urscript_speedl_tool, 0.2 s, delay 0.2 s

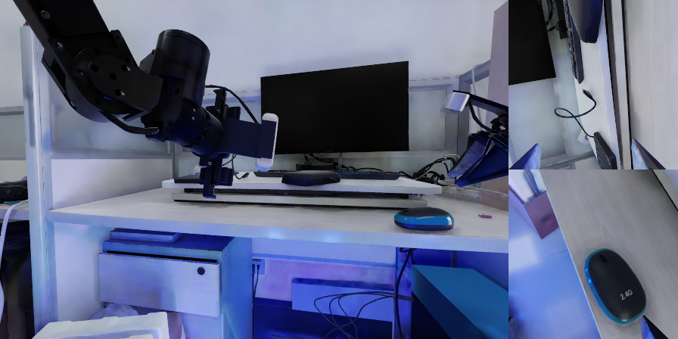R 329 28 368, -54 72 43, 55 -8 83, 81. L -34 -8 428, 35 25 90, -10 97 -23, 59. Camera 126, 0 4 100, 100 1 0

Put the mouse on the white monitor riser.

speedl(in_tool([-0.023, 0.085, 0.008, 0.46, -0.32, -0.42]), a=5) # right
rq_move(23) # right
speedl(in_tool([-0.010, 0.007, 0.004, -0.04, -0.04, -0.02]), a=5) # left
rq_move(81) # left
